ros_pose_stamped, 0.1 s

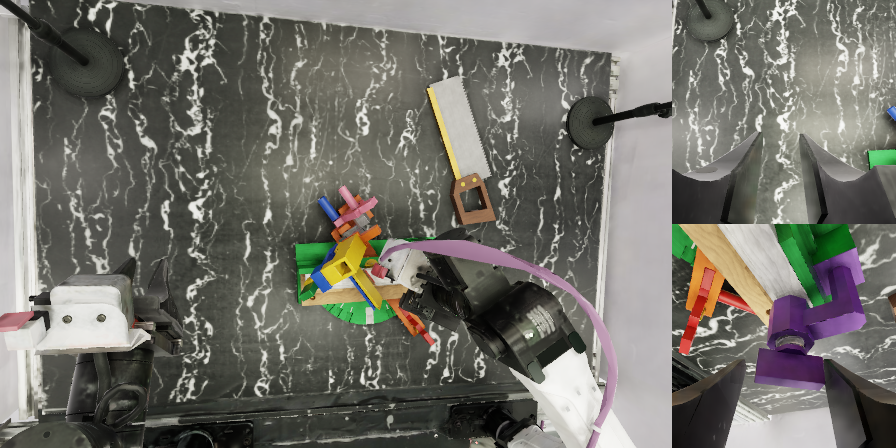R 319 -117 128, -2 -1 -100, 92 -40 -1, 60. L 383 304 300, 86 0 -50, 0 -100 0, 27. Camera 458 179 723, -6 -18 -98, 2 -98 18
right_pose: {position: {x: 0.3189, y: -0.1169, z: 0.1282}, orientation: {x: 0.837, y: 0.547, z: -0.010, w: 0.001}}
right_gripper: {position: 0.0599}
left_pose: {position: {x: 0.3825, y: 0.3038, z: 0.3001}, orientation: {x: -0.867, y: -0.001, z: -0.499, w: 0.001}}
left_gripper: {position: 0.0271}

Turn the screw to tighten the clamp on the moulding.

right_pose: {position: {x: 0.3253, y: -0.1142, z: 0.1331}, orientation: {x: 0.646, y: 0.763, z: -0.008, w: 0.003}}
right_gripper: {position: 0.0603}
left_pose: {position: {x: 0.3825, y: 0.3038, z: 0.2998}, orientation: {x: -0.867, y: -0.001, z: -0.498, w: 0.001}}
left_gripper: {position: 0.0283}
